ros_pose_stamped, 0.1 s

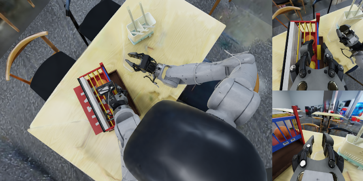R 430 -251 157, 97 25 8, 24 -97 6, 28. L 383 -77 233, 72 -39 -57, -44 -89 5, 27. Camera 196 -3 1179, 10 -13 -99, -80 -60 0
right_pose: {position: {x: 0.4300, y: -0.2505, z: 0.1568}, orientation: {x: -0.669, y: -0.105, z: -0.732, w: 0.070}}
right_gripper: {position: 0.0276}
left_pose: {position: {x: 0.3833, y: -0.0774, z: 0.2327}, orientation: {x: 0.865, y: -0.190, z: 0.446, w: 0.128}}
left_gripper: {position: 0.0270}

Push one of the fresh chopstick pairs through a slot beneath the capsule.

right_pose: {position: {x: 0.4244, y: -0.2822, z: 0.1585}, orientation: {x: -0.661, y: -0.042, z: -0.749, w: 0.016}}
right_gripper: {position: 0.0254}
left_pose: {position: {x: 0.3813, y: -0.0780, z: 0.2313}, orientation: {x: 0.866, y: -0.194, z: 0.442, w: 0.130}}
left_gripper: {position: 0.0401}
